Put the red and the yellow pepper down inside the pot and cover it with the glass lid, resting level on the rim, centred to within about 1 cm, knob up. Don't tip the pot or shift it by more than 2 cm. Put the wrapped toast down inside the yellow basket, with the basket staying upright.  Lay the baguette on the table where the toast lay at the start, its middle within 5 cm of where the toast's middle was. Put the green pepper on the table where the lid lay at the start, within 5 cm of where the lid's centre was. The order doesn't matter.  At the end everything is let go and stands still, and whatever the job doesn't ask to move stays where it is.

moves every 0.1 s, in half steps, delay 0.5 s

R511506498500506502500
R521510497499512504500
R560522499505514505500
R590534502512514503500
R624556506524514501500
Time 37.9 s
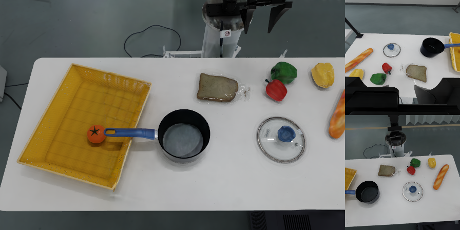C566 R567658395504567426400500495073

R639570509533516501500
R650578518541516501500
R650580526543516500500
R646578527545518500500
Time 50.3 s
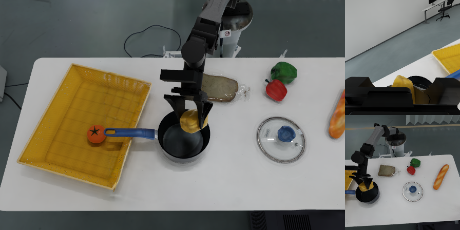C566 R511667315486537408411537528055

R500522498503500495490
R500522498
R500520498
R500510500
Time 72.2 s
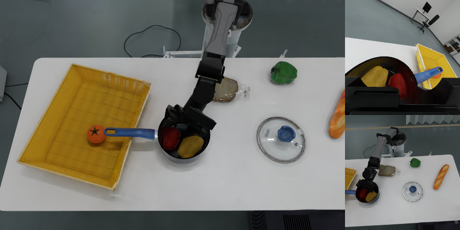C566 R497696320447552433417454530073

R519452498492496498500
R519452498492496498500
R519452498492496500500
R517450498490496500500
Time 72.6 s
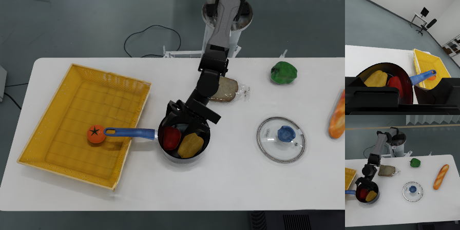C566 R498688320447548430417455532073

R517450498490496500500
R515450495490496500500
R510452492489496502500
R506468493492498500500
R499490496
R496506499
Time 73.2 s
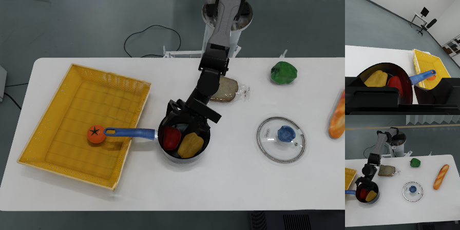C566 R498688320447549430417455531073

R496510501
R496510501
R496510501
R496510501
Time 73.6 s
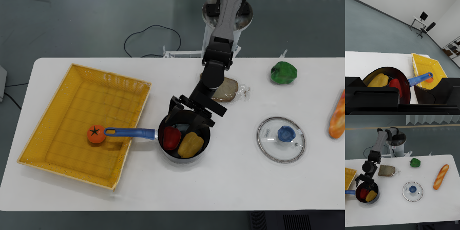C566 R500680319449545427416456532073

R496510501
R496510501
R498510500
R498510500
R498510500
R506462499492498500500
R516416500481496502500
R552398506478490499500
R585384513474486496500
R634392516470474489500
R671410514467466484500
R694450522470458479500
R697480525475454474500
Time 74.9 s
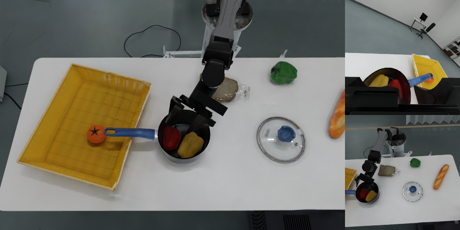C566 R501679319449544426416457532073

R692500529480454471500
R685506534482454469500
R681504535484458470500
R681500535485460468500
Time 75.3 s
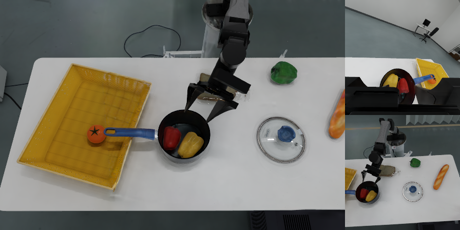C566 R519669324460540418410465526073

R678518530488464471500
R674540527494468472500
R651544520497474477500
R628540513498480481500
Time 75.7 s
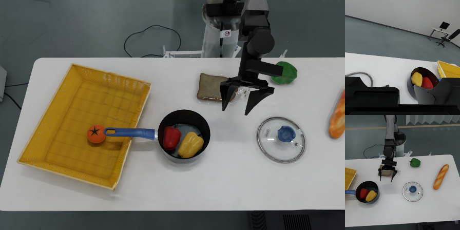C566 R549674330486541410402479506073

R590534492497488487500
R560546479500492490500
R530560478505496495500
R515556481507498497500
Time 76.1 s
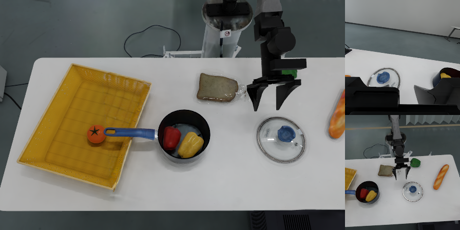C566 R580682336511540409401494485073

R509528488
R507506489
R506494491
R506494491
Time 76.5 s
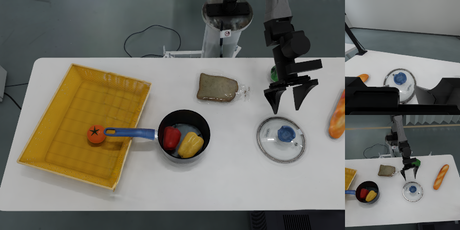C566 R592685335518538409402499480073

R506498493
R505500495
R505502495
R505506497
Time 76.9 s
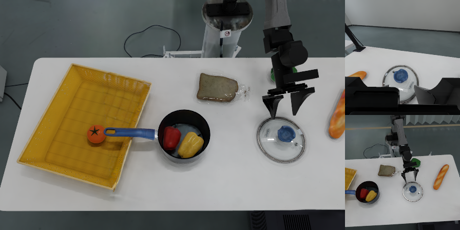C566 R592691334519541411402500480073

R502508498
R502506500
hold
hold
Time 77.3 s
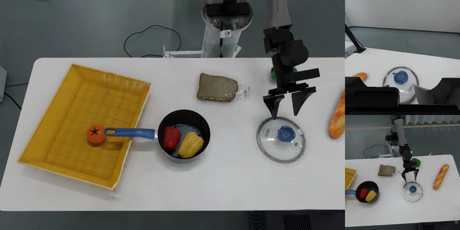C566 R593690333519539410402500479073

hold
hold
R505512489498500502500
R510528476496500501500
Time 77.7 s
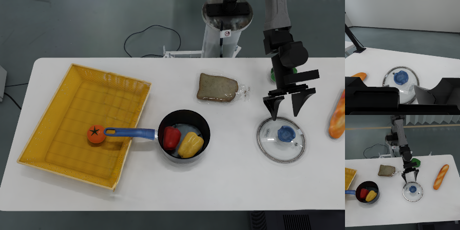C566 R593691333519539410402500479073

R513552462
R514572456504500501500
R511562459
R509540461
R506518466
R505510468
R506516475
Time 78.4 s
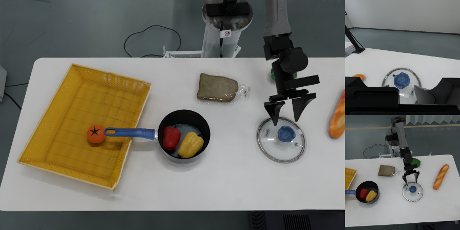C566 R594696328520538410402500479073

R504530481507500504500
R503542488511500505500
R501546494512500503500
R499540504512500503500
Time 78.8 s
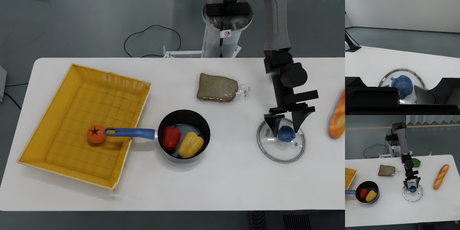C566 R596702321520537409402500479073

R498532508512500503500
R496524509509500504500
R498518508507500504500
R498520508508500502500
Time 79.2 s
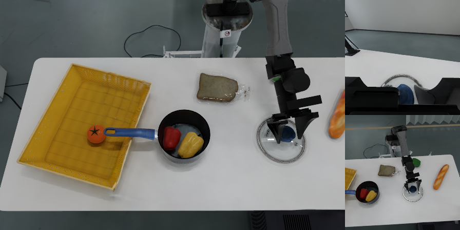C566 R597701316520535409402500479073

R496520507508500502500
R498518508505500503500
R499514506
R499510504
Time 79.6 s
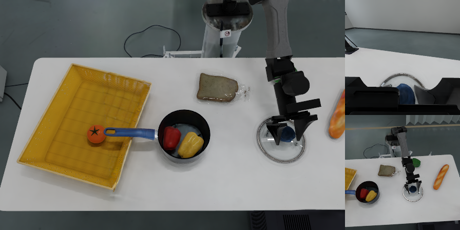C566 R597704315520537409402500479073

R499508504
R500506502
R500506502
R500504502
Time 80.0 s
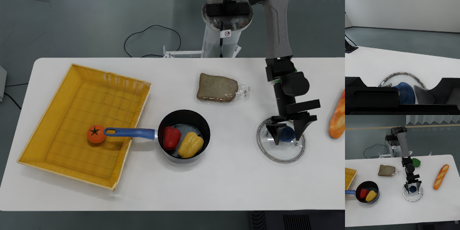C566 R597705316520539410402500479073

R498504502
R498504502
R498504502
R498504502
R498504502
R500504502
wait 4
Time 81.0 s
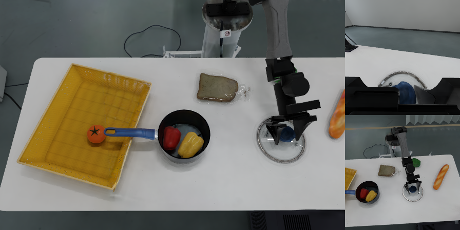C566 R598706316520539410402500478073

hold
R500486498498502498460
R500474498498502498460
R498448502500502500460
R495424503502502500460
R486386509502504500460
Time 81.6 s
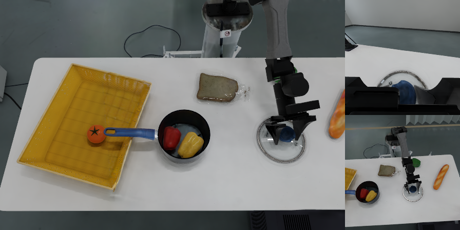C566 R597706316520540411402500478073

R475348513502506500460
R444312510498512500490
R420276500488516497490
R388256489476522497490
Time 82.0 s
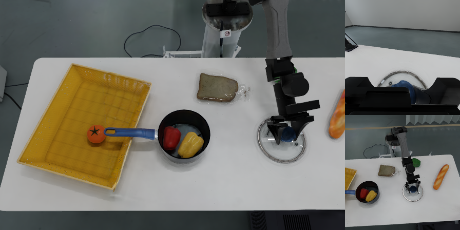C566 R598706317520541411402500478057

R360252484470528495490
R347282486472530498490
R346316492478532499490
R349340496480530499490
